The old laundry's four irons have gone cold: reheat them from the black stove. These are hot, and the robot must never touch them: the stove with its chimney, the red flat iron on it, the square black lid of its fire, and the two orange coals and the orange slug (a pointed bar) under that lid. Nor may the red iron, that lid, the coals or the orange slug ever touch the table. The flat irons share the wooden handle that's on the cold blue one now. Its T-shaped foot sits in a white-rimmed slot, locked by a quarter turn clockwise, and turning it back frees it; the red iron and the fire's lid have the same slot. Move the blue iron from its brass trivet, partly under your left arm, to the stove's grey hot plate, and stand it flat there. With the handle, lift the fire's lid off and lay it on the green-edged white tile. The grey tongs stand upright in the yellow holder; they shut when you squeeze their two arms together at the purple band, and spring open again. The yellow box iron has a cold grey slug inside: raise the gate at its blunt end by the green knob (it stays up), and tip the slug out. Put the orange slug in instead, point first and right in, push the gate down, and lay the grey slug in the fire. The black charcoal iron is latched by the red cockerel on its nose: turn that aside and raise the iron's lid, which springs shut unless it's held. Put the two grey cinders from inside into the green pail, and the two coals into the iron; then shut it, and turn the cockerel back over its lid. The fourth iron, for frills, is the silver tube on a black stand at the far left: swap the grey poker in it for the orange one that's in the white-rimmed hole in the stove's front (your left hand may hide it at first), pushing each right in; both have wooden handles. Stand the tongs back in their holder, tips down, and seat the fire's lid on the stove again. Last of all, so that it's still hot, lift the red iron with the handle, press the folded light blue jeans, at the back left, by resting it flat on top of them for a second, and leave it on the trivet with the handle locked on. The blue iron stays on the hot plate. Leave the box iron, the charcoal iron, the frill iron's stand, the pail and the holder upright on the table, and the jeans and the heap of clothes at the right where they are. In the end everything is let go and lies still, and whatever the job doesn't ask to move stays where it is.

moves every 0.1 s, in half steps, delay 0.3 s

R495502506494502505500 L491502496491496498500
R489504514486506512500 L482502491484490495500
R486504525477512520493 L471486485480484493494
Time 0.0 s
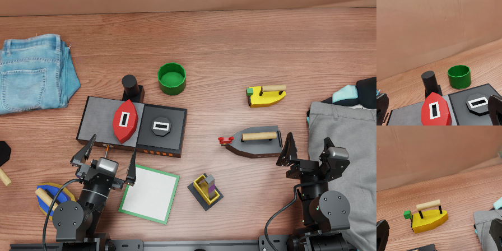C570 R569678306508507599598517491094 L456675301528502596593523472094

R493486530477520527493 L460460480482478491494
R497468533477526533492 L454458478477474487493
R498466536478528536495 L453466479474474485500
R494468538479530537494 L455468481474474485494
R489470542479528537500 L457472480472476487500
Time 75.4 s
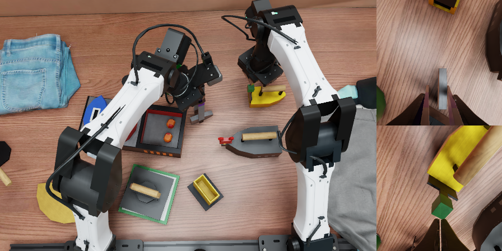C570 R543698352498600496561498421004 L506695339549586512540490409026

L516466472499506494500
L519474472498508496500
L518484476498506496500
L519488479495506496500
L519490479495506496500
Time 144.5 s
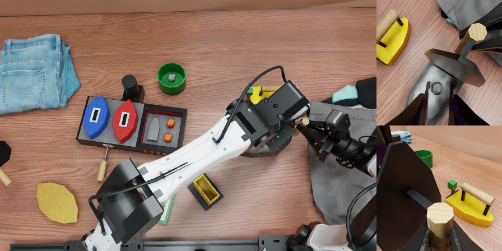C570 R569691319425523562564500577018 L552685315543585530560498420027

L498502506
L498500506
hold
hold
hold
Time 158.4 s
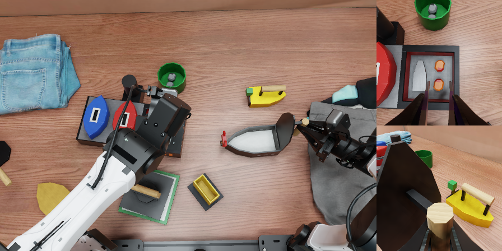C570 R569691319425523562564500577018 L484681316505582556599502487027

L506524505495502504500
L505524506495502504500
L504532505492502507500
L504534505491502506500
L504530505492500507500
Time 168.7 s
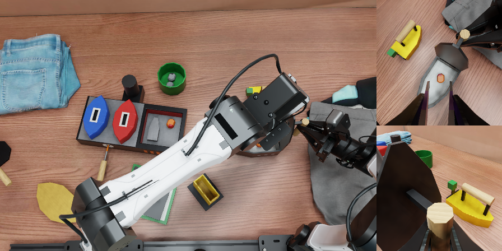C570 R569691319425523562564500577018 L543665312544582536562501421027

L419474527506468495500
L401478531505462496500
L425470526506468495500
L425470526508468493500
L418476526506466495500
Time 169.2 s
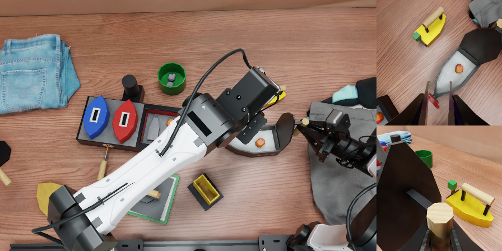C570 R569691319425523562564500577018 L527666316535584542575502433027

L400480529505462496500
L423476525508470496500
L425476523508470496500
L417480523507468498500
L401482528507462498500
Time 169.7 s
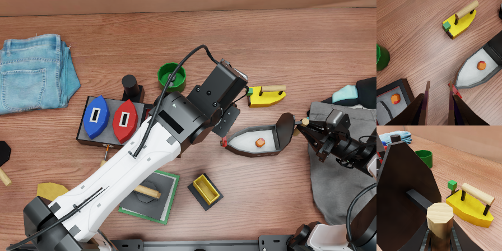C570 R569691319425523562564500577018 L513666320528583547585502447027

L423480522507470498500
L424482520507470498500
L417486520507468498500
L406488521507462498500
L417502520507464498500
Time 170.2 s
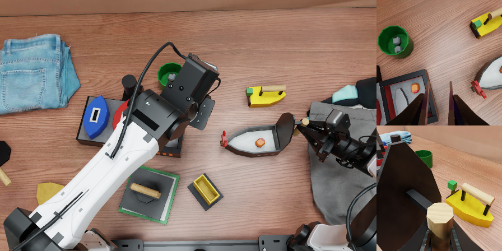C570 R569691319425523562564500577018 L501666324521584551592502460027

L437514517508468499500
L452520511506472499500
L465520506506476499500
L474512508508480499500
L478508506508482499500
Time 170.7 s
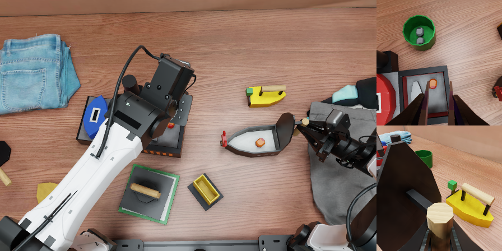C570 R569691319425523562564500577018 L489672326511584553597503475027

L482502504508484499500
L485496504508486499500
L485494504508486499500
L488494503508488499500
L488496503508488499500
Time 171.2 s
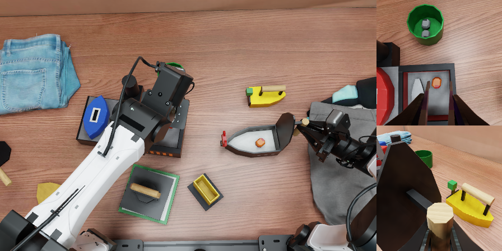C570 R569691319425523562564500577018 L487678327508584553598503481027

L488494503508488499500
L489488504508490499500
L490482503508490499500
L492480504508492499500
L492482504508492499500
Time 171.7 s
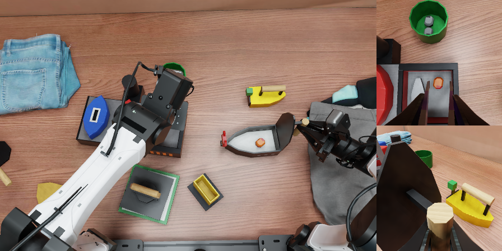C570 R569691319425523562564500577018 L486681327506584554599503484027

L493482502508494499500
L493482502507494498500
L496486499
L499494502
hold
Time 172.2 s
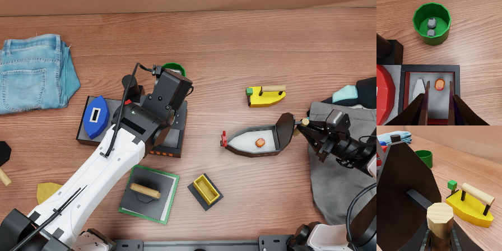C570 R569691319425523562564500577018 L485680327505583556599503487027

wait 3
L506510499496502502500
L508518499495504504500
L509528502492502504500
L508538506491502506500
L507546508490502507500
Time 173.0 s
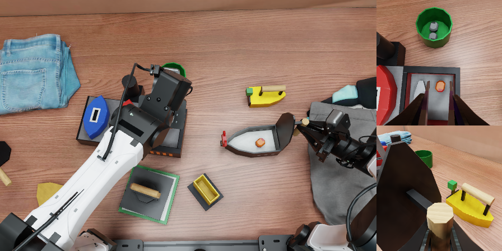C570 R569691319425523562564500577018 L485679327505582557599502488027

L505542506490502507500
L505538504491502506500
L504536505491500506500
L504534505491500506500
L502534507492500504500
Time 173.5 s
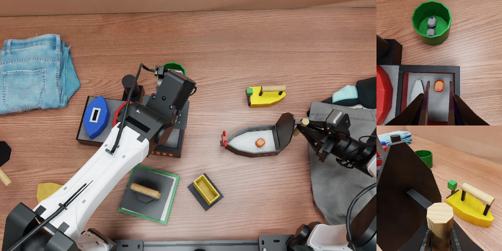C570 R569691319425523562564500577018 L486683328503584554599504487027

L504530508494500505500
L502524507495500504500
L502522504495500504500
L500516503
L500516503
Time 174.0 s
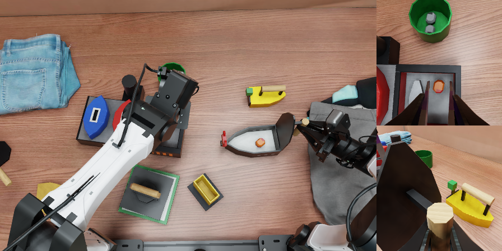C570 R569691319425523562564500577018 L487687329502585552599505487027

L500516503
L500516503
L500514503
L499506502
hold
hold
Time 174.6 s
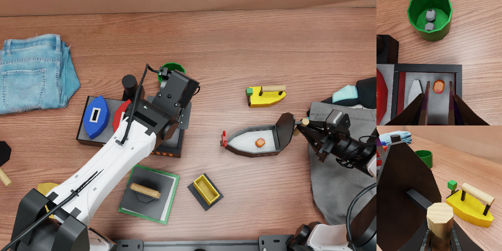C570 R569691319425523562564500577018 L487689329501586551599506487027

hold
L500498500500500500487
L500498500500500500487
L502498501500500500493
L500498500500500500494
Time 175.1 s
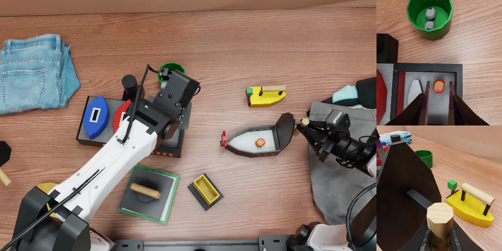C570 R569691319425523562564500577018 L487689329501586551599506487021

L500498500500500500494
L500498500500500500494
L502498501500500500504
L502500501
L498476499505500496500
L496454495510500493500
L491422486518500489500
L487390480525500484500
L482374474530500480500
L482376471530500480500
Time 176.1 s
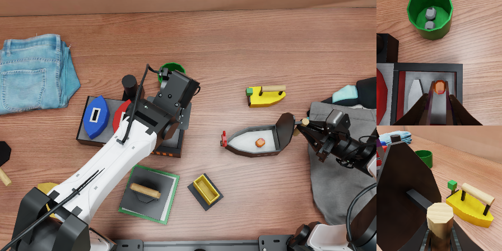C570 R569691319425523562564500577018 L486686329502585552599505487020

L518394473516506492500
L556412480501510506500
L587438488500522507500
L592468492500528503500
L558488489502522501500
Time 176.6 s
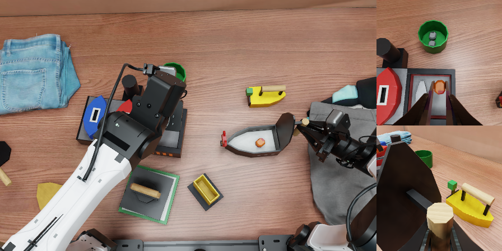C570 R569691319425523562564500577018 L486666323509578562599501486020

L561490486502528501500
L575488481500538500500
L568488484500534497500
L575492481500538497500
L583490480500542497500
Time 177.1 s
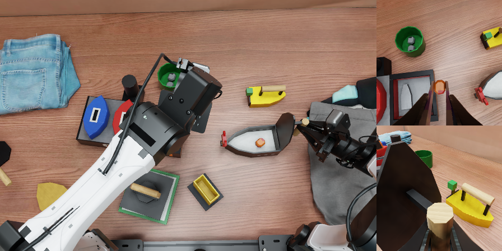C570 R569691319425523562564500577018 L500662321515579559596504471020

L576486482500536497500
L579488479500540497500
L585488477500542497500
L571488479500538497500
L578492476498540496500
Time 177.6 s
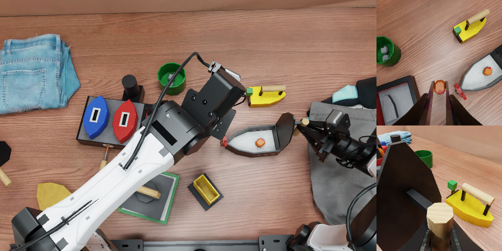C570 R569691319425523562564500577018 L515663318526580553587504450020

L582492474498544496500
L571490476498536496500
L567504475497536498500
L565512477497536498500
L557530481497530498500
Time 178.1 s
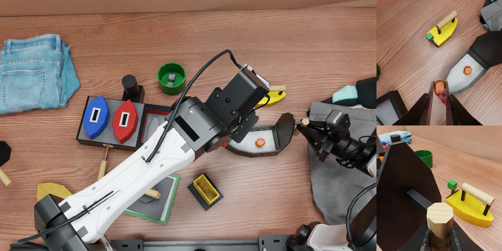C570 R569691319425523562564500577018 L527663316536581546575504434020

L548540483497526498500
L532538484496518499500
L516546482495514504500
L512548484495510504500
L509544484496510502500
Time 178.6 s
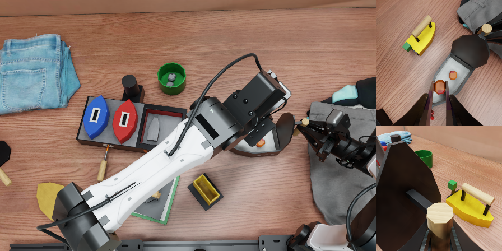C570 R569691319425523562564500577018 L537668315543581539564503424020

L508538486494508501500
L508534486494508501500
L507532488494508501500
L507532488494508501500
L505534486496508502500
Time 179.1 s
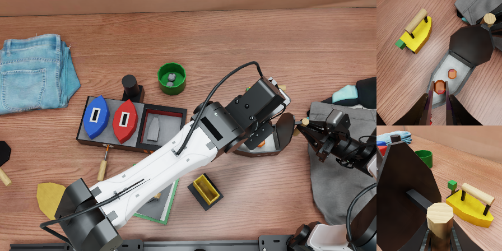C570 R569691319425523562564500577018 L538674314542582538563503423020

L507528488496506502500
L505522486496506502500
L505516486497506500500
L504514488497506500500
L504514488496506499500
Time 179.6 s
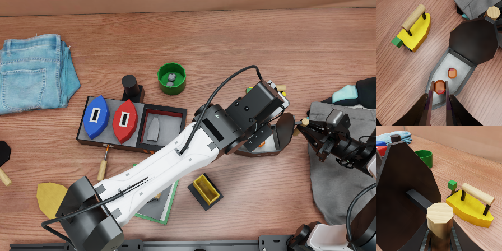C570 R569691319425523562564500577018 L538677314542583538563503422020

L504512488497506500500
L506510489497506500500
L504504491
L504502495
hold
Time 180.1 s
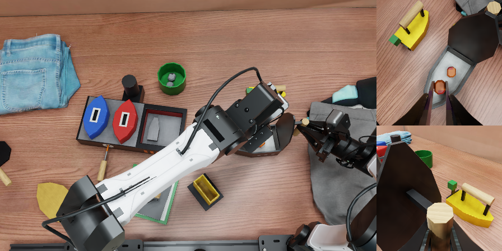C570 R569691319425523562564500577018 L538678314542583536562503422020

hold
hold
hold
L499516504498498503500
L498532509495498506500
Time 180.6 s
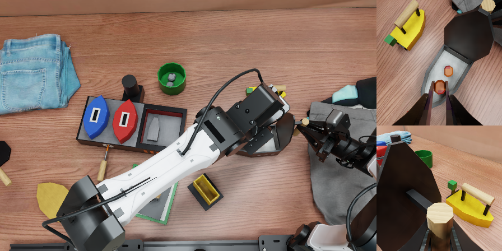C570 R569691319425523562564500577018 L539679313543583535561502421020

L502546511494498508500
L503550512494498508500
L504548511495498506500
L504546511495498506500
L501532508496498505500
L500516507
L498502506500498500514
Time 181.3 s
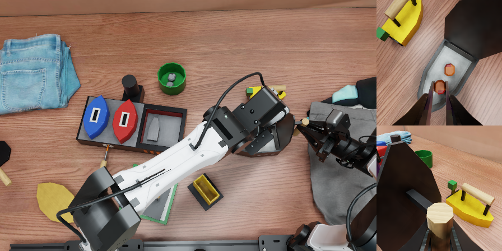C570 R569691319425523562564500577018 L541688314539586532561502420020

L498500506500498500506
L498500506
L498502506
L498500506
L499500504
